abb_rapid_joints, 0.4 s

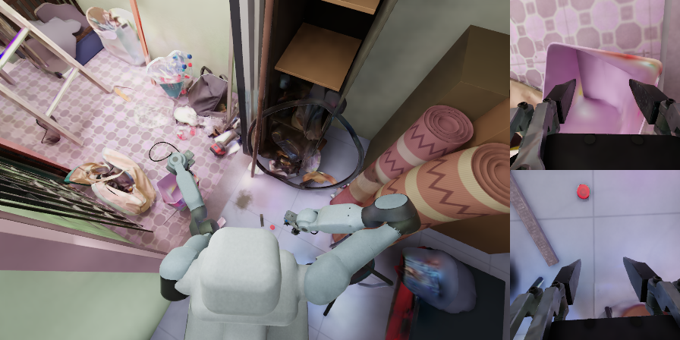R joints 39 38 -123 125 77 -38 18, 264 -234 206, 9 2 -100, 92 -39 7, 53. L joints 30 -91 -61 -74 108 30 87, 552 417 215, 20 16 -97, -48 -84 -24, 63. Camera 16 -29 1499, 41 2 -91, 4 -100 -1
T_ROB_R: MoveAbsJ [39.2,37.6,-123.2,125.0,77.0,-38.2,17.5], vmax, fine, tool0;
T_ROB_R: g_MoveTo 52.7;
T_ROB_L: MoveAbsJ [30.0,-90.7,-61.0,-74.5,107.8,29.6,87.3], vmax, fine, tool0;
T_ROB_L: g_MoveTo 63.4;

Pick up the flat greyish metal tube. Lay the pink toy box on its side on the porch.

T_ROB_R: MoveAbsJ [34.4,48.4,-127.5,124.1,78.7,-34.1,22.1], vmax, fine, tool0;
T_ROB_R: g_MoveTo 51.6;
T_ROB_L: MoveAbsJ [15.8,-90.8,-80.3,-64.0,117.9,16.3,87.5], vmax, fine, tool0;
T_ROB_L: g_MoveTo 62.2;
